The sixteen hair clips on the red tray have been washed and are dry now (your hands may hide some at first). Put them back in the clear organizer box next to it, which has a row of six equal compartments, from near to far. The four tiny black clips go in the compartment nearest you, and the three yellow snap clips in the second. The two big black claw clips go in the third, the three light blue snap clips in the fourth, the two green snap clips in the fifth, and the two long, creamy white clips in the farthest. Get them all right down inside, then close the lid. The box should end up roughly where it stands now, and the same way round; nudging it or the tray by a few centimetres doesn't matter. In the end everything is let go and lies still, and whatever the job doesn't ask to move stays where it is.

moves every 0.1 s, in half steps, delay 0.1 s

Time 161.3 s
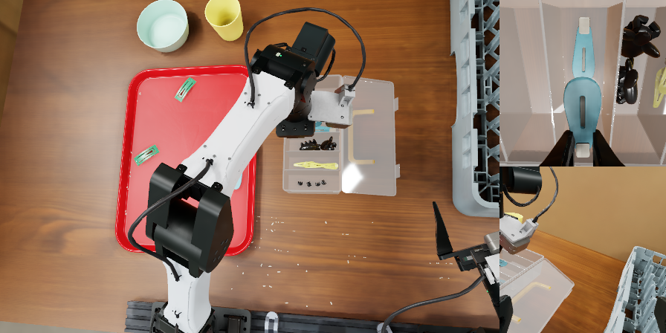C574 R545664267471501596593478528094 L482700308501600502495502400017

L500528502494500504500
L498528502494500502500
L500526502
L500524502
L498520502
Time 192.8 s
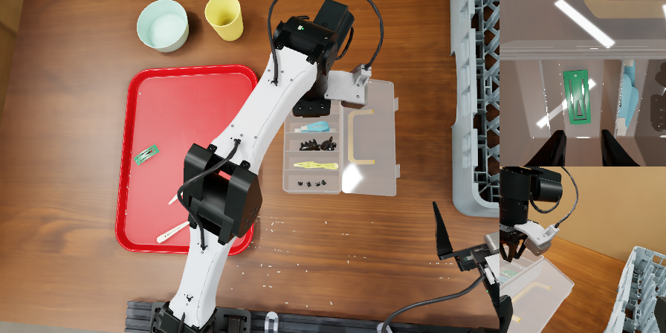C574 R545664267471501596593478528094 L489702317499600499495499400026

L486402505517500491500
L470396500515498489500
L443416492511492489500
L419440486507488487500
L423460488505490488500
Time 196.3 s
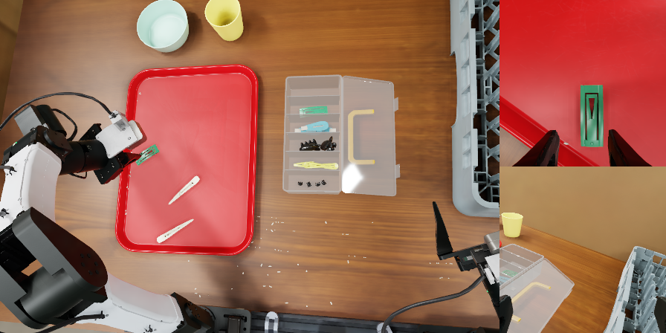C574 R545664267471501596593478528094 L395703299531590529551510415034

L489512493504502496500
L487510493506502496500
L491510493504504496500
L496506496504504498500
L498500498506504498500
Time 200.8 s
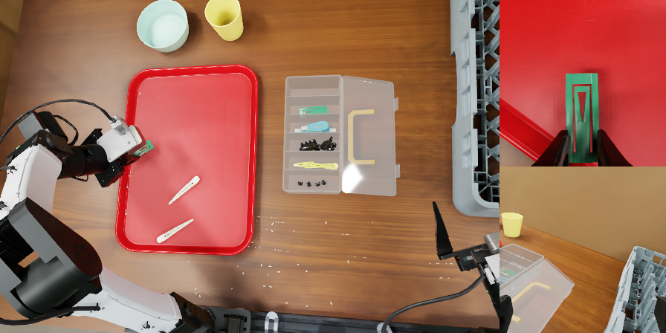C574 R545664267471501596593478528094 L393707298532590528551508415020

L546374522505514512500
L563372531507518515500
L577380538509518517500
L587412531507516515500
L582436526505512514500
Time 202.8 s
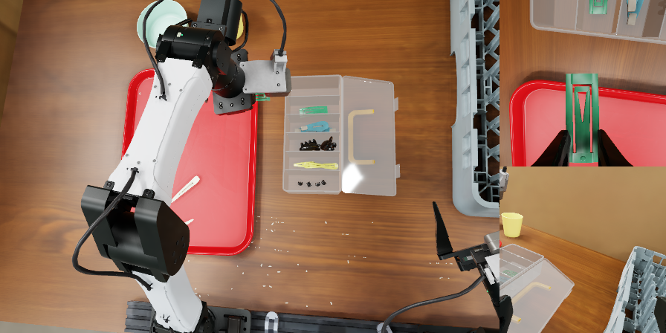C574 R545664267471501596593478528094 L461685318512599511506510401020

L573498508501508508500
L563500505500506506500
L550498500502506506500
L540496499502504504500
L534494497502504504500
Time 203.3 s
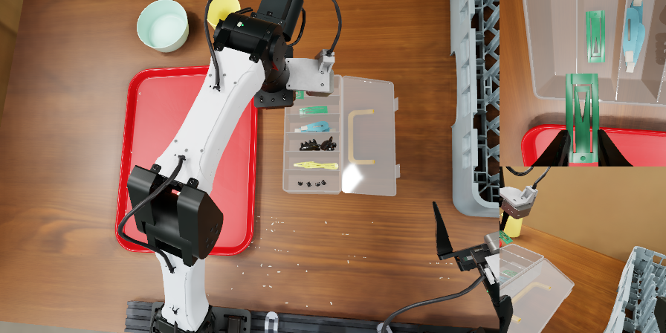C574 R545664267471501596593478528094 L477688319506599510496510401020

L520492498
L516492497
L514490497
L516490497
L518492497
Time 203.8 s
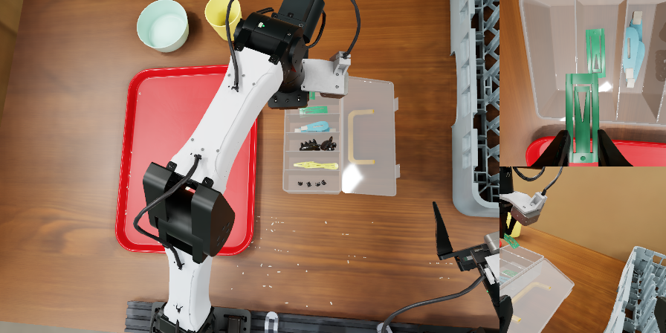C574 R545664267471501596593478528094 L481688320504599511495511401020

L518492497
L516494497
L514492497
L508490495
L504488496
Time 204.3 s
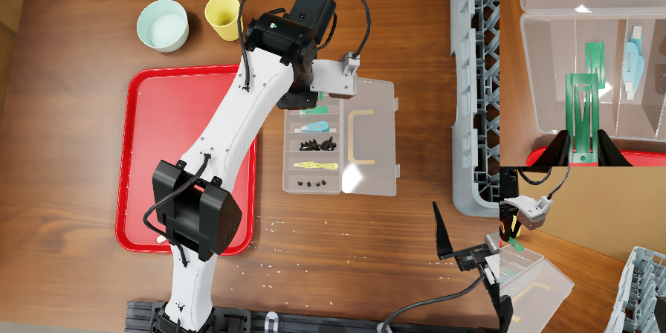C574 R545664267471501596593478528094 L485689319504599511495511401020

L500486496
L500486496
L500486496
L500486498
L502486500
L502488500
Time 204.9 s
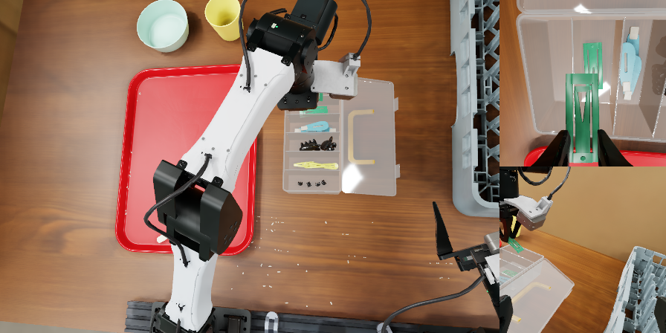C574 R545664267471501596593478528094 L485689319503599510495510401020

L502490500
L502490500
L502490500
L502490500
L502492500
L500492500
L500492500
L500492500
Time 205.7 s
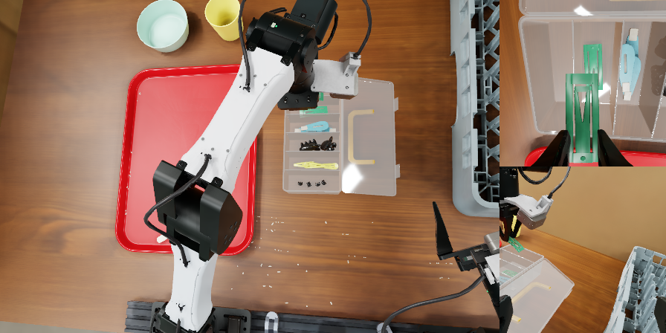C574 R545664267471501596593478528094 L485689319504599510495510401020

L500494500
L500494500
L500494500
hold
hold
hold
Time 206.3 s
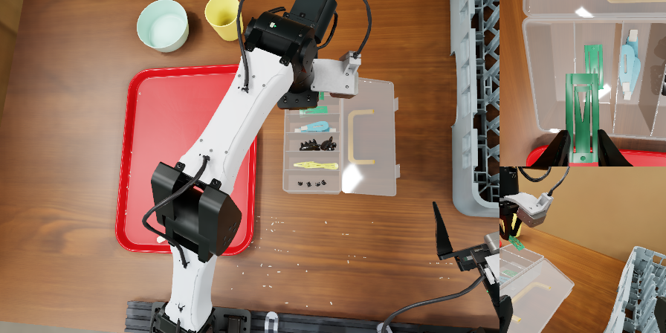C574 R545664267471501596593478528094 L485688319505599510495511401020

hold
L498514498496502502500
L498526498494502504500
L498538496490502505500
L496550496489502507500
L496562496487502507500
L498574494485502509500
L498582494483502509500
L495586492481502510500
L495582492483502509500
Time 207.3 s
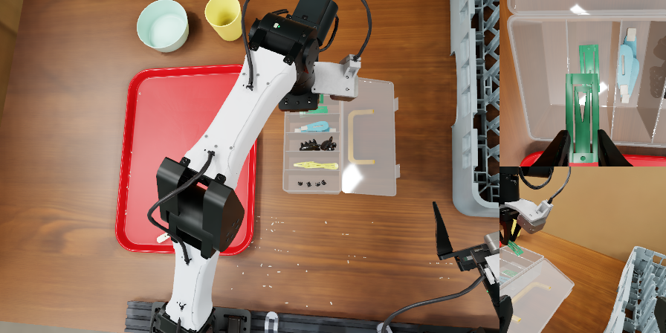C574 R545664267471501596593478528094 L485692318503600507495507400020

L498576494485502507500
L498562494487502507514
L498552494489502507505
L498546496490502505500
L498542498492502505500
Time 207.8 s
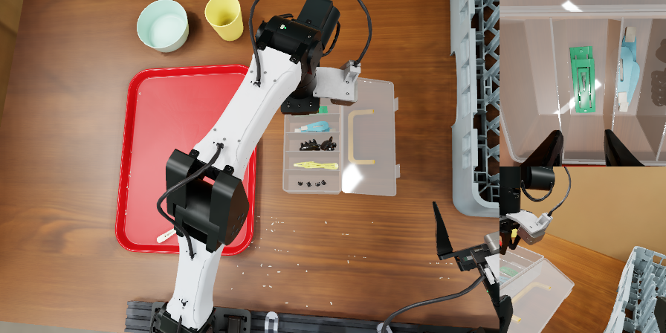C574 R545664267471501596593478528094 L485697318501600503495503400027

L498542498492502505500
L498542496490502505500
L498538496492502505500
L500512500498502502500
L500486502504502498500
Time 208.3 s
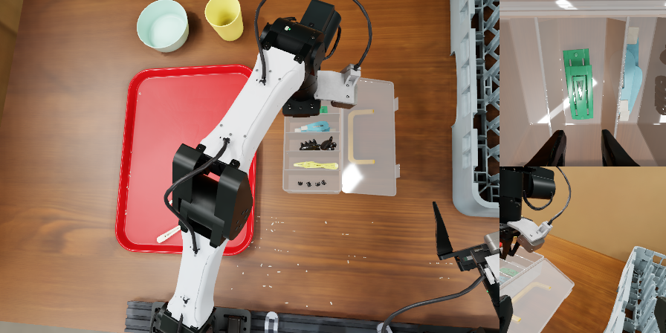C574 R545664267471501596593478528094 L484702317499600500495499400025

L500464504508502495500
L500448504510502495500
L502430504513502493500
L505414508519502490500
L492396501517498491500
L479392492513492493500
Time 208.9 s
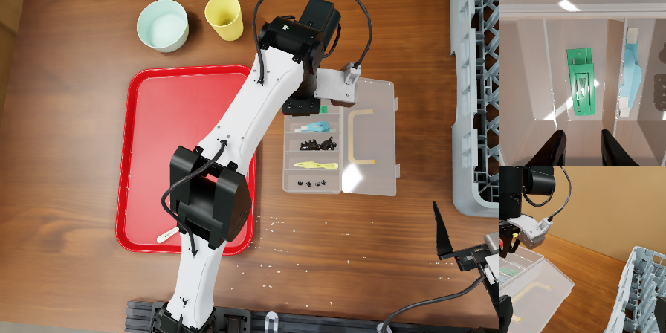C574 R545664267471501596593478528094 L485698318501600502495502400025

L454414478510484495500
L434434471510478495500
L433454467508476497500
L429472465506474498500
L427488460504474500500
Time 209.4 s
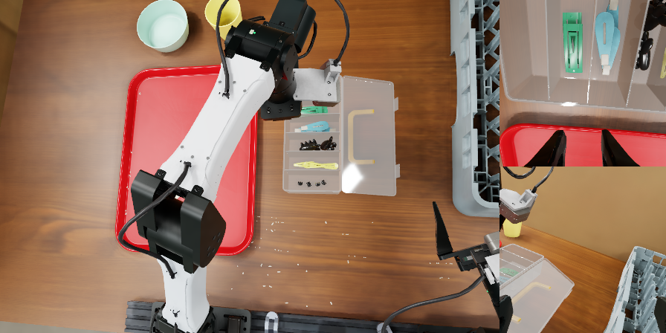C574 R545664267471501596593478528094 L476687313502600506503506400025

L418496452502472500500
L414494453504470500500
L416494452506470500500
L416494450506470500500
L416498450504470500500
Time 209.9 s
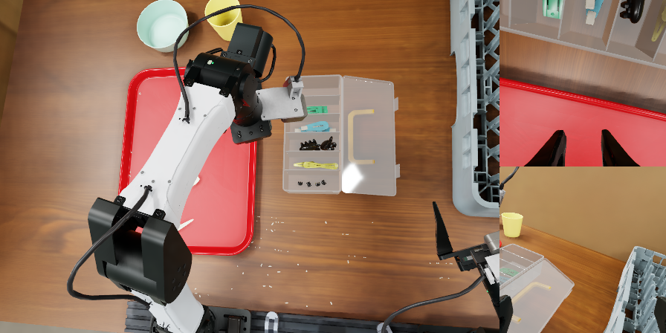C574 R545664267471501596593478528094 L460690303502600507521506403025

L416500450504470502500
L418502450504470502500
L418504450504470502500
L416506450504470502500
L416508450504470502500
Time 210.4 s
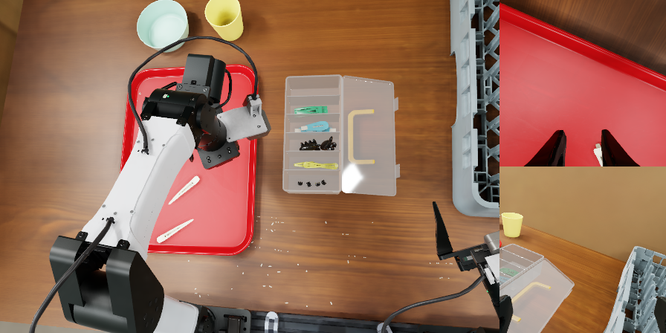C574 R545664267471501596593478528094 L443693295501600507539506408025

L420516448504472502500
L424522450504472502500
L430524449502474502500
L438526457502476502500
L451524464502480502500
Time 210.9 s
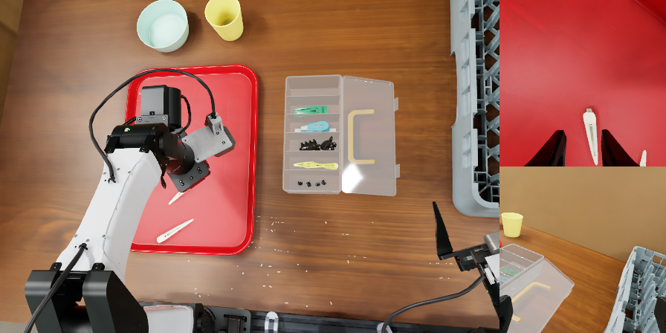C574 R545664267471501596593478528094 L430698287500600508554507416025

L459522467502484502500
L468518470502486502500
L478508476504490502500
L482506479502494502500
L482506481
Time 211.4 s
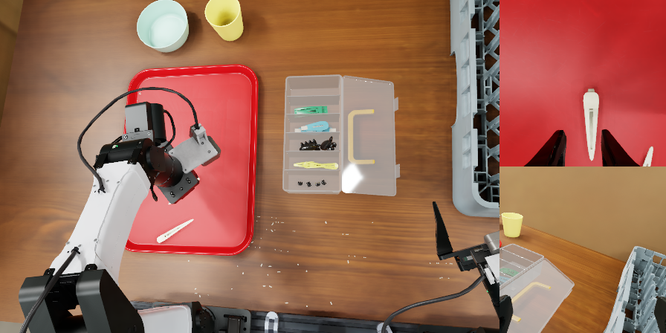C574 R545664267471501596593478528094 L423703283499600508561507421025

L482510481
L484512481502498502500
L484512481
L484510479502498502500
L488508481
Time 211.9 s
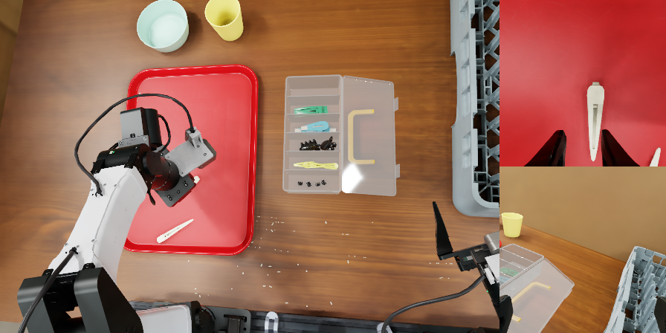C574 R545664267471501596593478528094 L421705282499600509563508423025

L493504483
L495500486
L495498486
L495498486
L495498488
